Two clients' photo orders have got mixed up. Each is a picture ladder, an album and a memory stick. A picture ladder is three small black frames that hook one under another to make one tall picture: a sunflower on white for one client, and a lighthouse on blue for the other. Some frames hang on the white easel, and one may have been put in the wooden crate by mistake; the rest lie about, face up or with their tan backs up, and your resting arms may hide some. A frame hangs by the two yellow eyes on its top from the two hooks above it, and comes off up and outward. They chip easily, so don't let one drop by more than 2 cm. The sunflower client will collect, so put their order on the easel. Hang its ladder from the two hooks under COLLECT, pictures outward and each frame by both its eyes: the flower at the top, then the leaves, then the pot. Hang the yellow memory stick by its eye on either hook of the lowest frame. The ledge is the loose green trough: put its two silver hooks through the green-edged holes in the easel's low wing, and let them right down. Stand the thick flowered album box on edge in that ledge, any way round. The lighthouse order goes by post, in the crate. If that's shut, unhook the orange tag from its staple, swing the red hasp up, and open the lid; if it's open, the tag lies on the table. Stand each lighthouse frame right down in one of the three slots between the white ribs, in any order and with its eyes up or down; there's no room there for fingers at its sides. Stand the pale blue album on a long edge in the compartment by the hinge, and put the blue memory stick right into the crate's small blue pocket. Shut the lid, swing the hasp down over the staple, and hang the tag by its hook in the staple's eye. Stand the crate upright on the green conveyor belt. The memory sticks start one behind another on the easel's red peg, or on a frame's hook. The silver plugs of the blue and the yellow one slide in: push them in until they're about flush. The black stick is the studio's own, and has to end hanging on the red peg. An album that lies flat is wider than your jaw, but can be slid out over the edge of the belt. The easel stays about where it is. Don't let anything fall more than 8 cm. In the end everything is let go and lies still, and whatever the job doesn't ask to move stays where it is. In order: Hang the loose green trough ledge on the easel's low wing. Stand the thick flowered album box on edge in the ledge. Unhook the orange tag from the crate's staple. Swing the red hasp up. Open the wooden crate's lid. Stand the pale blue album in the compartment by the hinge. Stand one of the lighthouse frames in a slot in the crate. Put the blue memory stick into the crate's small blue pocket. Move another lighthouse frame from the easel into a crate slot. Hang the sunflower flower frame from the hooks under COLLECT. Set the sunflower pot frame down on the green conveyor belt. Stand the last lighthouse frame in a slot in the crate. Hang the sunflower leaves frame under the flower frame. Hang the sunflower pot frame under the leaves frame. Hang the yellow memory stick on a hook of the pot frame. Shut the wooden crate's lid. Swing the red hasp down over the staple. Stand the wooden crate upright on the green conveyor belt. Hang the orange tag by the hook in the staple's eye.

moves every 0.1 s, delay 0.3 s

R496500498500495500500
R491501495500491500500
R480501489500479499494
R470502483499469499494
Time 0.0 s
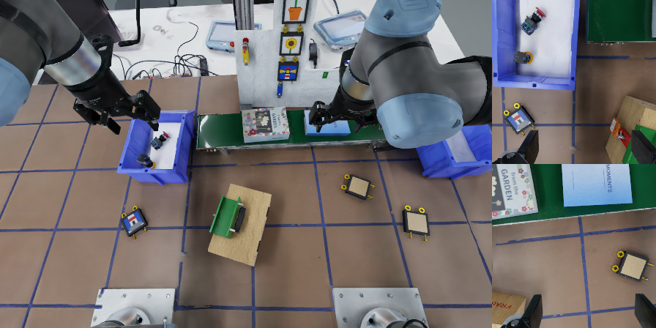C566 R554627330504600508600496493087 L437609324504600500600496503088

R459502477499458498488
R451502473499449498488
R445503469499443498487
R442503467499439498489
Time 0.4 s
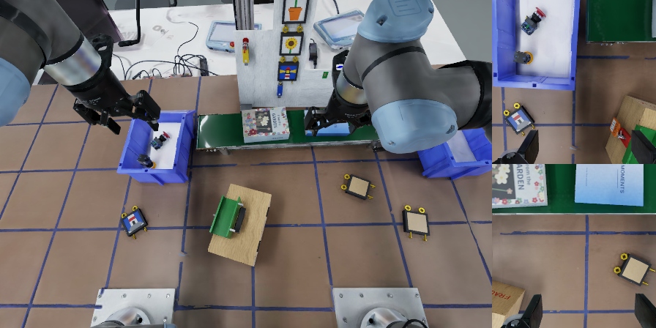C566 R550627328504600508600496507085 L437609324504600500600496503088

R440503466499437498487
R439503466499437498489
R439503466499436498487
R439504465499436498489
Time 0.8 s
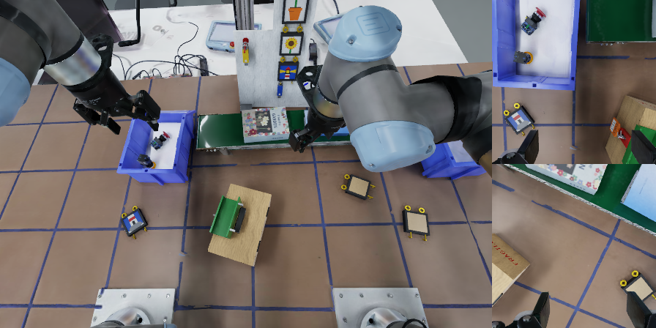C566 R538628322502600508586494550073 L437609324504600500600496503088

R439504465498436497487
R439504465498436497489
R439503466498436497487
R439503466499436498489
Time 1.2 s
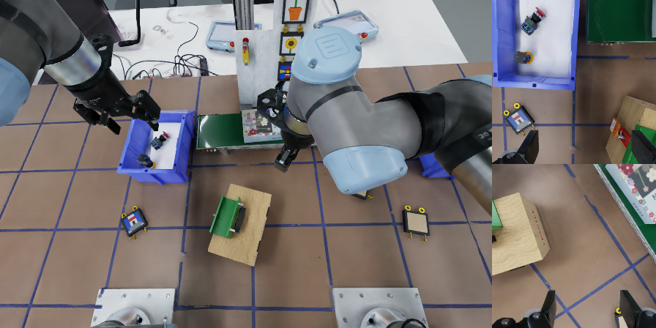C566 R523629314499600507549494587062 L437609324504600500600496503088

R439504466499436498487
R439504465499436498489
R439504465498436498487
R439503465498436498489
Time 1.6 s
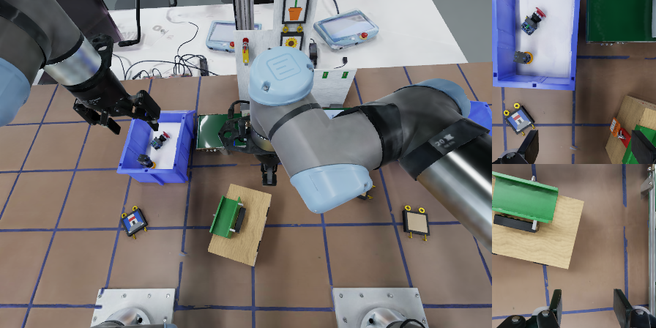C566 R508630306499600505497495600051 L437609324504600500600496503088

R439503465498436497487
R439503466499437498489
R444504469499442498490
R449504472499447498492
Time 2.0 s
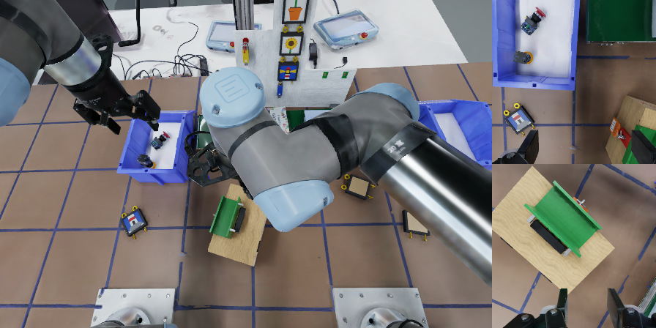C566 R493631298498600503447497584039 L437609324504600500600496503088

R461515478499459498500
R470526483499469499500
R481532489500480499500
R488534494500488500500
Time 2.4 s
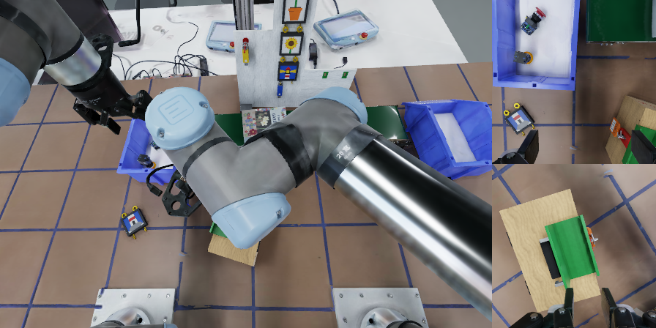C566 R479632290499600501413499549029 L437609324504600500600496503088

R494527496500494500500
R497518498
R499511499
R500506500
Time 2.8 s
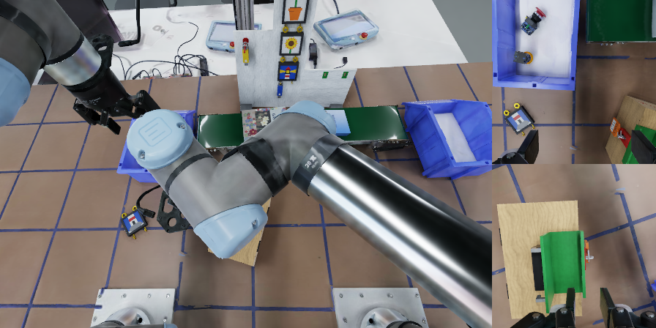C566 R474638287500600500405500531027 L437609324504600500600496503088

R500503500
hold
hold
hold
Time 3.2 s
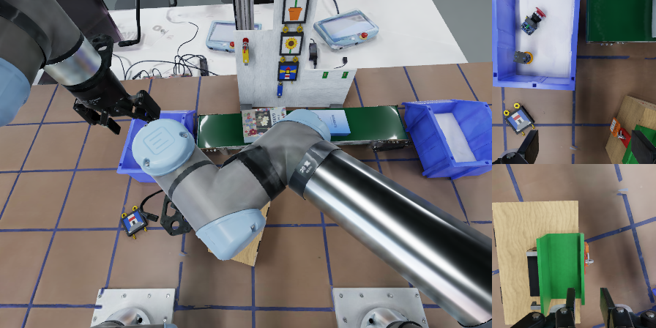C566 R473642287500600500404500529027 L437609324504600500600496503088

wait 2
R500506500
R500513500
R500530500
R500544500
R500549500
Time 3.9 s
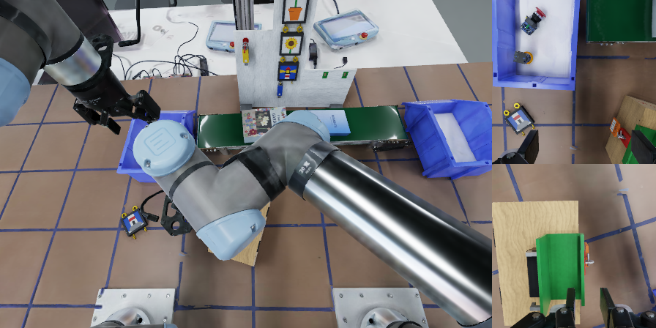C566 R473643286500600500404500529027 L437609324504600500600496503088

R501549500
R501543500
R501537500
R501528500
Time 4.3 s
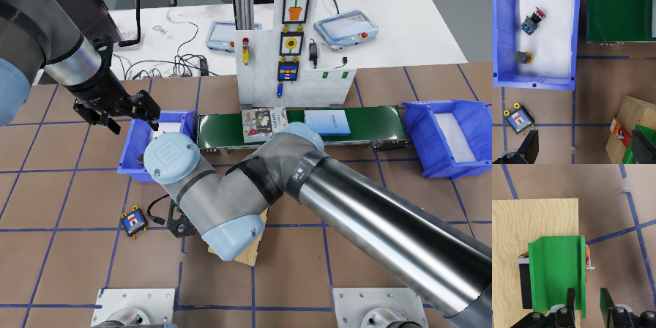C566 R473651286500600500404500529027 L437609324504600500600496503088

R501521500
R500514500
R500508500
R500505500500500500472
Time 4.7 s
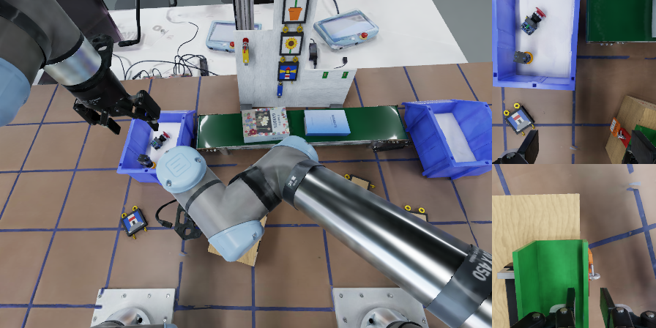C566 R473660286500600500404500529027 L437609324504600500600496503088

R500502500500500500472
R500501500500500500472
hold
R500501500500500500483
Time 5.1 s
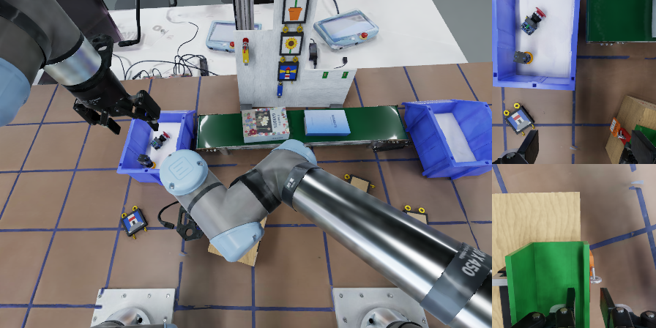C566 R473663286500600500404500529027 L437609324504600500600496503088

R500501500500500500494
R500501500500500500494
R501500500500500500494
hold
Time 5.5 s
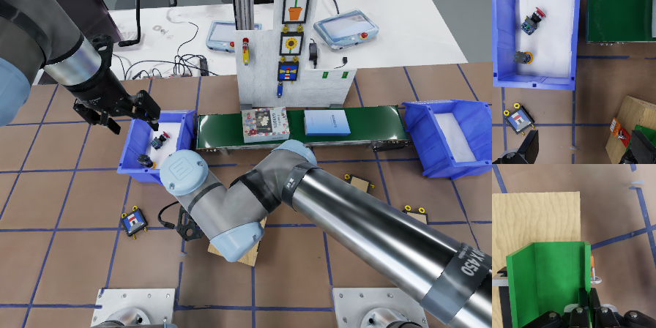C566 R473663286500600500404500529005 L437609324504600500600496503088

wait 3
R501494500
R501488500
R501475500
R500463501
R499461501
R500462501
R500472500
R500481500
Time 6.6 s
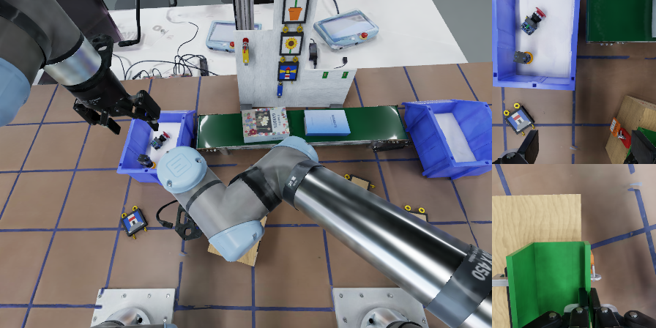C566 R473660286500600500404500529005 L437609324504600500600496503088

R500488500
R499493500
R499495500
R499497500
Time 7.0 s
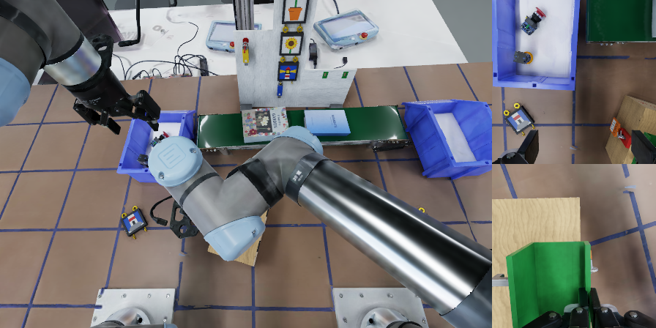C566 R473652286500600500404500529005 L437609324504600500600496503088

R500498500
hold
hold
hold
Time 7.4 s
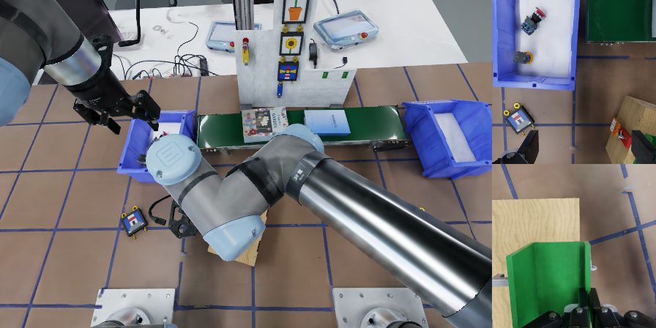C566 R473651286500600500404500529005 L437609324504600500600496503088

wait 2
R505500507500497499495 L501505498502503498500
R511499513501494498495 L502510496503507496500
R525497530503485495495 L506523491507516491500
R537494545505478492494 L508534486511523487500
R550491561507469490494 L512548480515532482494
R560488573508463488495 L514558476519539478494
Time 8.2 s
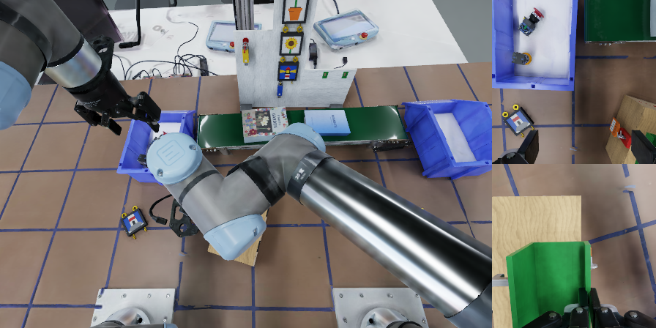C566 R474650287500600501404500527005 L437610324505600500600495500088

R566488581509459487494 L516565473521544476491
R570487586509457486494 L517569471523547474490
R572488589509455486495 L518571470524548473494
R573490590510455485495 L519572469525549473495
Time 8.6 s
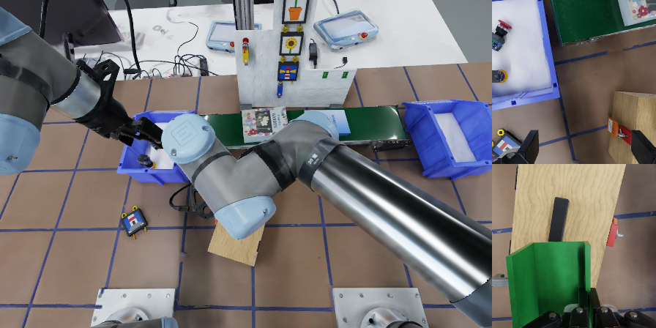C566 R485649300507600507400507504005 L439621319520598507595482475085

R574495590510454485495 L519572468525549472495
R575498590510454485495 L518572468525549472500
R575503589510454485494 L518571468525548472494
R575507589510455485494 L518572467524548472494
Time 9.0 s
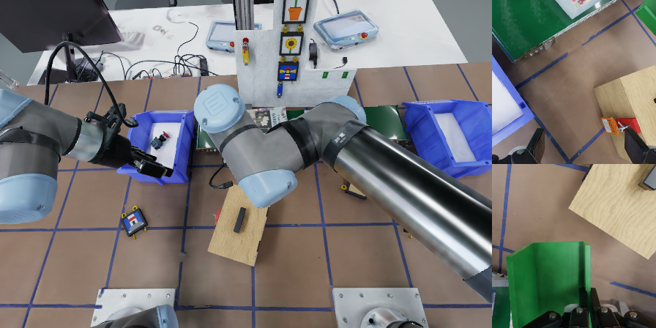C566 R502646321513597518407519469005 L443638312546588511571471437077

R574512589509455485495 L518571467524548471494
R574515589509455485495 L518572466524549471494
R574518588509455485495 L517568467523546472495
R573520588510455485495 L517565468522544474495
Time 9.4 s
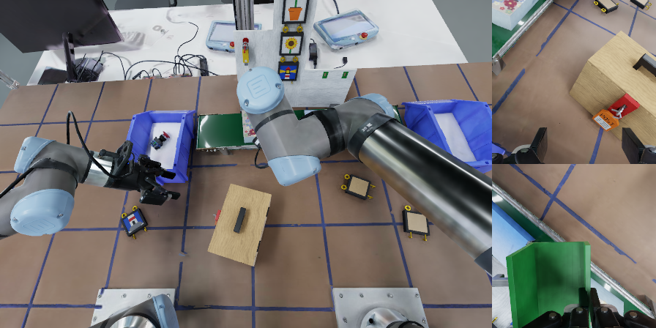C566 R520646342515593532428533439005 L447655304568574503532474409072

R569521583510457486495 L524558471517535479500
R566520579509460487495 L530552474513526484500
R554517564507467489495 L532540480508517490500
R543514551506474491494 L532531484505510494500
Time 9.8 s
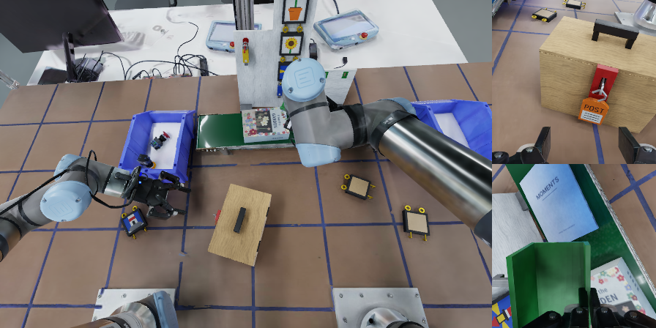C566 R538650363512589544460545420005 L451672296580558485490489401067

R529509534504483494495 L524520490502505497500
R518505521503489497494 L516512494501502498500
R510503512501494498495 L509507496
R505502506 L504504498
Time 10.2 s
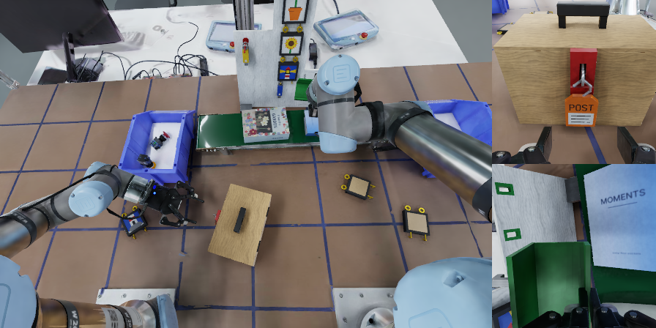C566 R552654379506585552489553416005 L458682291583551476472499404066

R502501503 L502502499
R501501502
hold
hold
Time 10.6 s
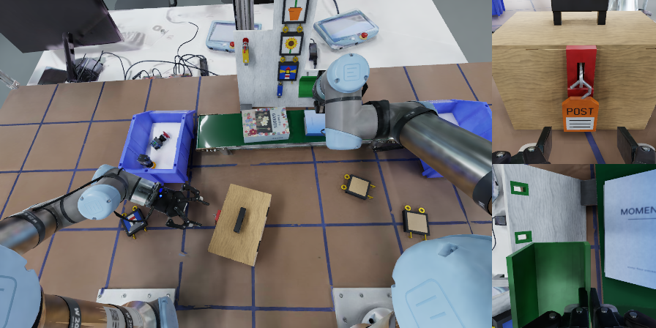C566 R555655383504584554496554416005 L461684290583550475471500404066

hold
hold
hold
hold
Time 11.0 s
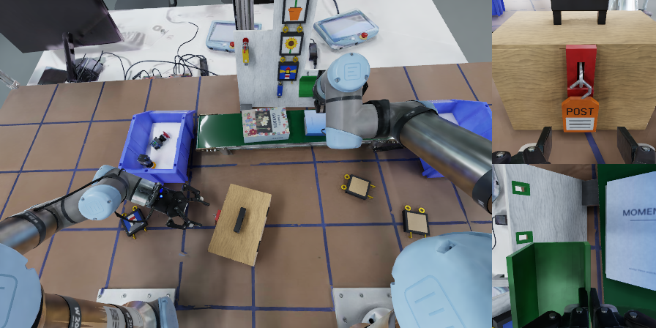C566 R555655383504584554496554416005 L461685290583549475471500404066

R505503501496501501495
R510506503491500501495
R524513507480500501495
R536520511469500501494
R548526514459500501494
R556529515452500501495
R553528515453500502495
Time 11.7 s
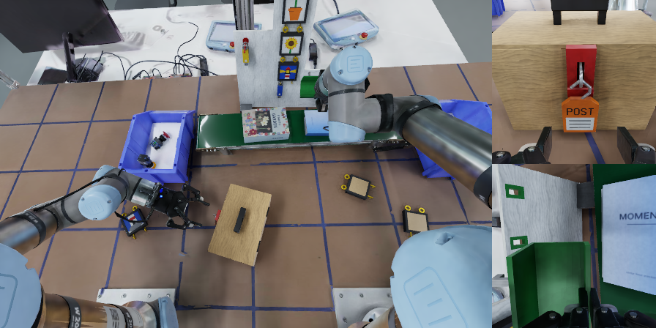C566 R557656384503587550496550413005 L461685290583549475471500404066

R547525515457500502495
R536522516465500502495
R526519517472500501495
R516514513481500501495
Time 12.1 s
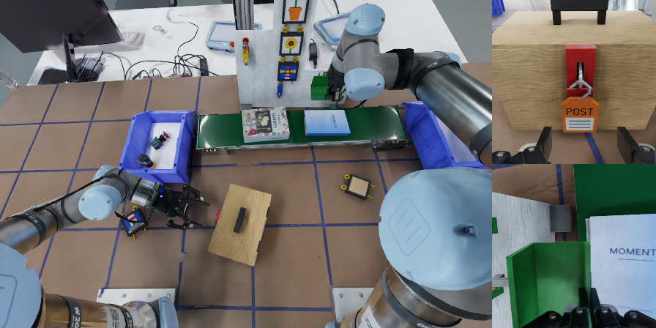C566 R570664388502599513495513401005 L461685290583549475471500404066

R510509509488500501495
R505505505494500500495
R503503502497500500495
R501502501
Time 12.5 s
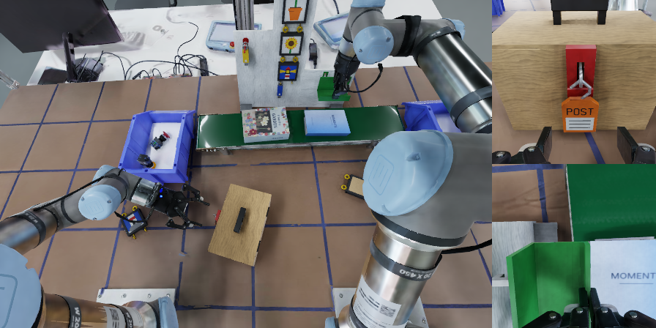C566 R576668392501599489495489401005 L461685290583549475471500404066

hold
hold
hold
hold
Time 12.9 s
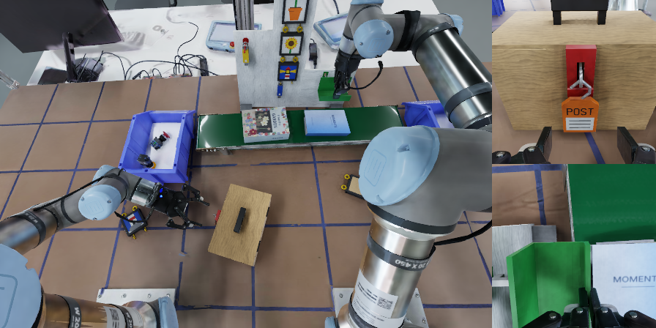C566 R578669393500599484495484401005 L461685290583550475471500404066

hold
R500500503
R501500506
R501500509
R501501511
R501501512
R500502513
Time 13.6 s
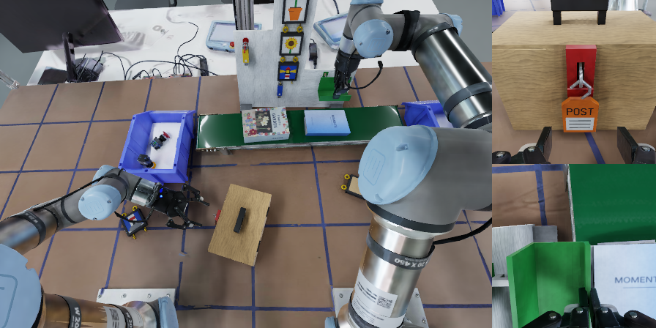C566 R578669394501599484495484401005 L461685290583550475471500404066

R500501513
R500501511
R500501508
R500501505
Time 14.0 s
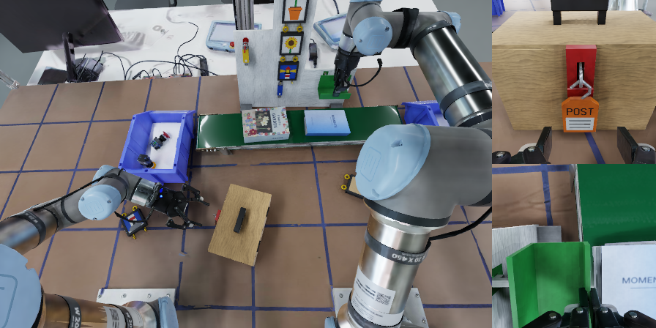C566 R578670396501599484495484401005 L461685290583550475471500404066

R499502502
R499503501
R499504500
R499506499
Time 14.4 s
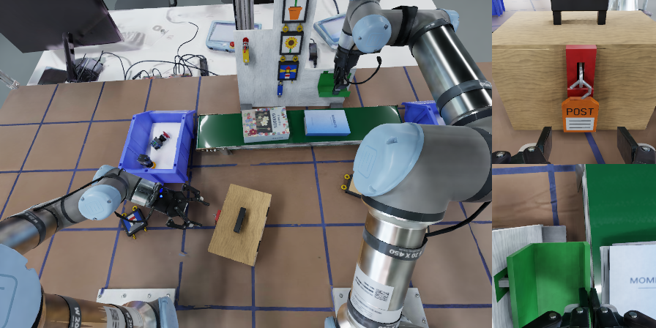C566 R578670399501599484495484401005 L461685290583549475471500404066

R499507499
R499508498
R499506498
R499505498
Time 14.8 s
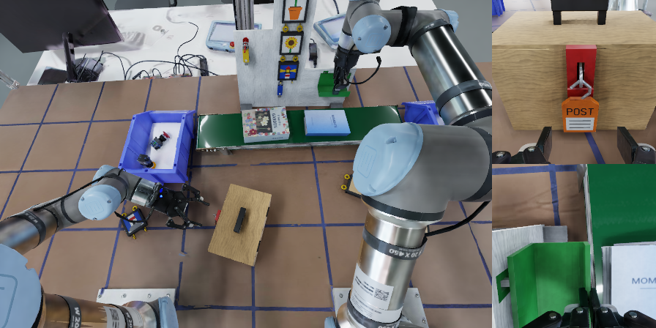C566 R578670399501599484495484401005 L461685290583549475471500404066

R499503498
R499502498
R499502498
R499502498
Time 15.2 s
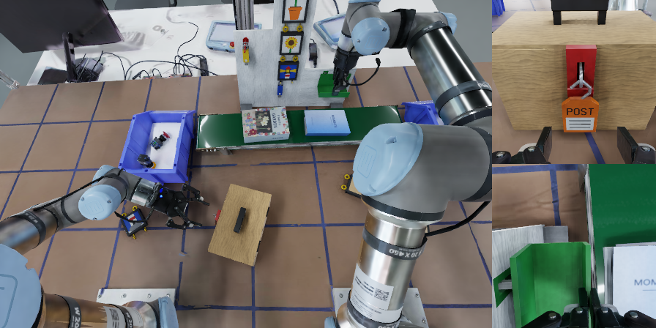C566 R578671399501599484495484401006 L461685290583550475471500404066

R499502498
R499502498
R499502498
R499502498
R499502498
R499501498
R499501499
R499501499
R499500499
R499498499499499501494
R499496499
R500495500
R500494500
R501493501
R500495501
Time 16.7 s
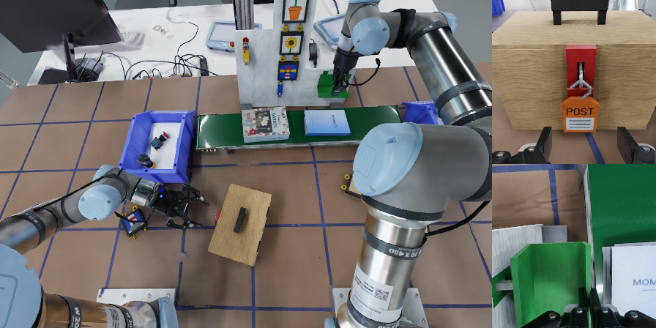C566 R578671399500599484495484401006 L461685290583550475471500404066

R500496501
R500498501
hold
hold
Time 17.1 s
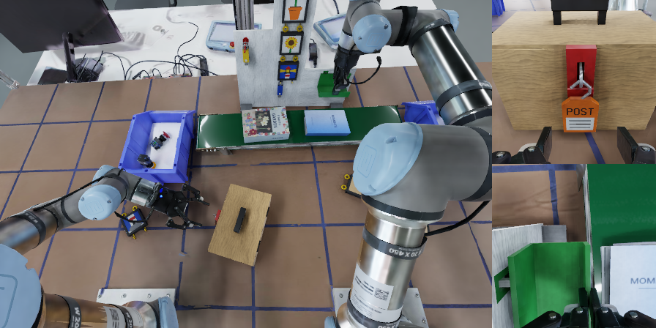C566 R578670399500599483496483401005 L461685290583550475471500404066

hold
hold
R500500500499500501494
R500499501
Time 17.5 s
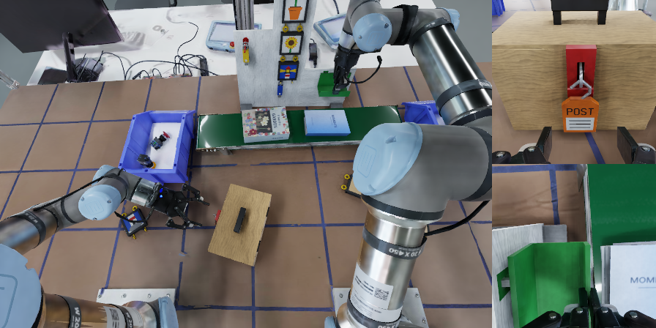C566 R578670399500599483496483401005 L461685290583550475471500404066

R500499502498500500494
R500499502497500500494
R500499503497500499494
R500498503496500499494
R500499502497500499494
hold
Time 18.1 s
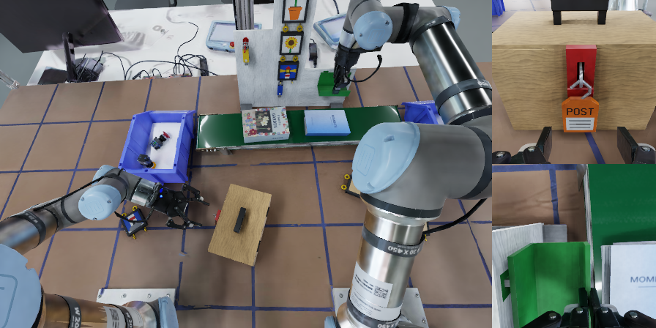C566 R578669399499598482496482402005 L461685290583550475471500404066

hold
hold
hold
hold
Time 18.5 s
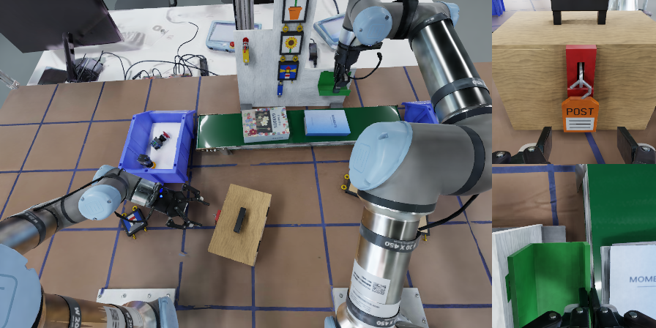C566 R579669400500598479496479402005 L461685290583550475471500404066

hold
R499502500
R499504500
R499505500
R499507500
R499506500
R499505500
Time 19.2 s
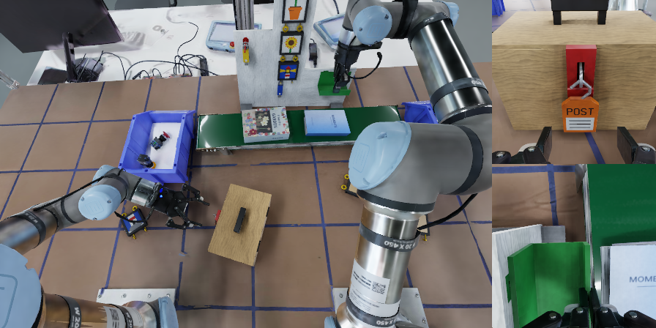C566 R579669400500598479496479402005 L461685290583550475471500404066

R499504500
R499503500
R499502500
hold
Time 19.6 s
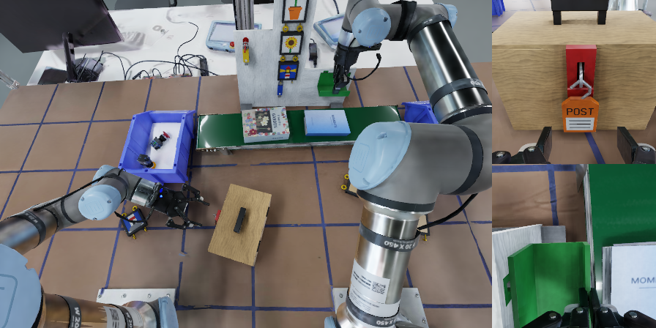C566 R579670400500598479496479402005 L461685290583550475471500404066

hold
R499501500500500500514
R500501500500500500510
R500501500500500500510
R500501500500500500510
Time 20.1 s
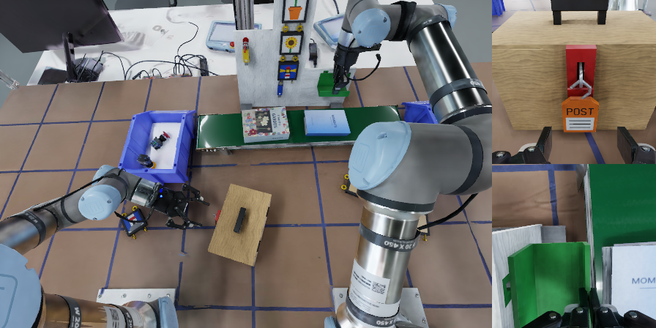C566 R578671400500598479496479402005 L461685290583550475471500404066

hold
hold
hold
hold
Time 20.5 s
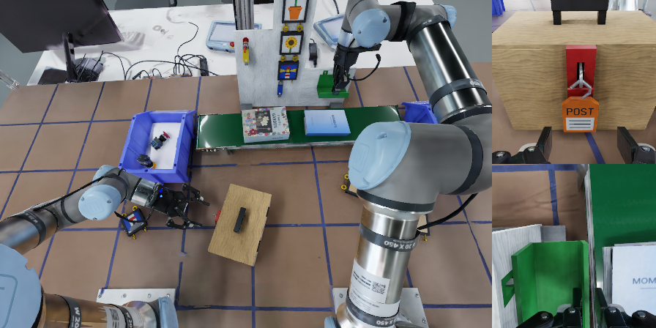C566 R578671400500598479496479402016 L461685290583550475471500404066

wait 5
R500493500503500500500
R500486501505500499500
R499474496507500499500
R499463492508500499500
R496456483506502500500
R493452476505504500500
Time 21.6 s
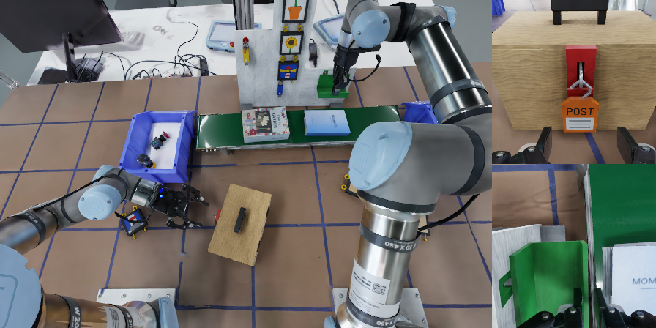C566 R578670400500598480496480402015 L461685290583550475471500404066

R481459476505512501500
R469467477506519501500
R451477481508530502514
R436485483509540503514
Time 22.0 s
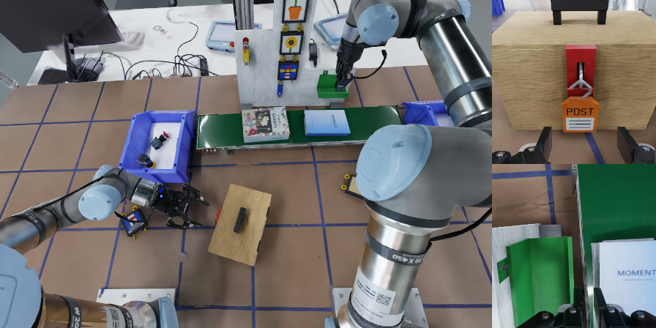C566 R578663397500599485495485401015 L461685290583550475471500404066

R422490485511548504529
R412493485512555505529
R406494485513558505533
R403494484514561505529
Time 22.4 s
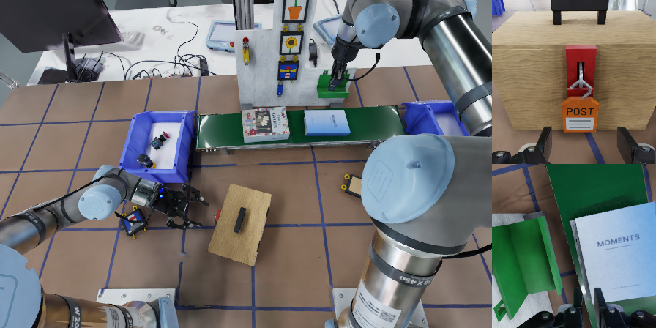C566 R567655392497600491473491404020 L461685290583550475471500404066

R402494484514562506533
R401494484514562506528
R407494485513559506529
R412495486513555505525
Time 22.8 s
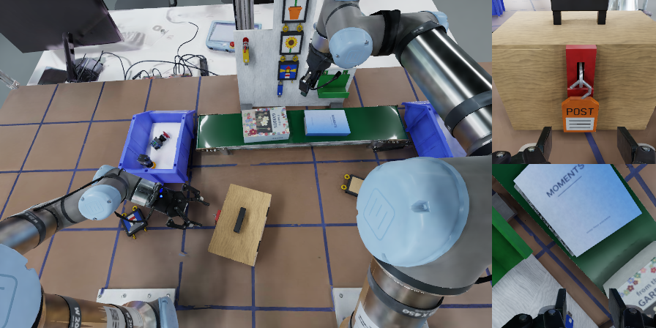C566 R545654389493600505432498427049 L461685290583550475471500404066

R429495488510545504519
R443496491509536503515
R463496494506524502508
R477498496504514502505
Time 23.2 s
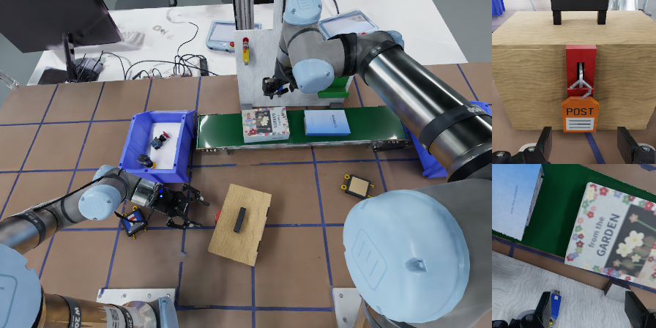C566 R525654386494598517407501463072 L461685290583550475471500404066

R488499498502508501500
R494500499501504501500
R497500500
hold
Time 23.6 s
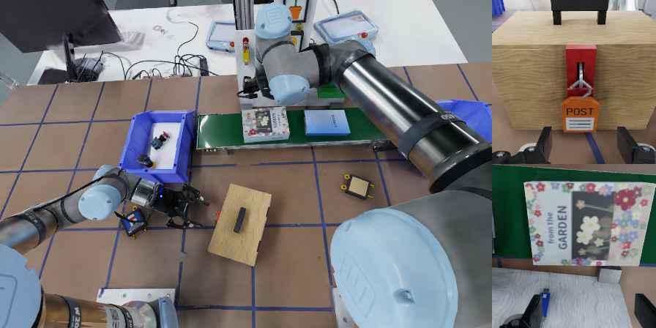C566 R512653384498597525400500491087 L461685290583550475471500404066

hold
hold
hold
hold
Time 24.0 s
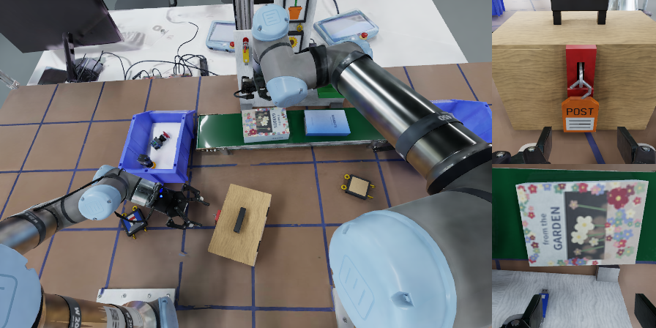C566 R511653384498597526400500494087 L461685290583550475471500404066

R501507503
R500515506
R500532513
R500546519
R500558524
R500565527
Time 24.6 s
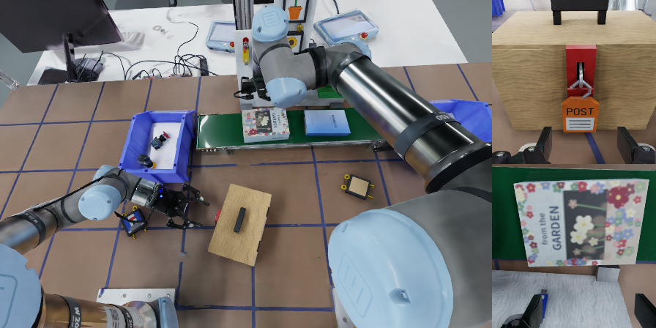C566 R510654384498596526400500494087 L461685290583550475471500404066

R500563525
R500558523
R500547515
R500536509
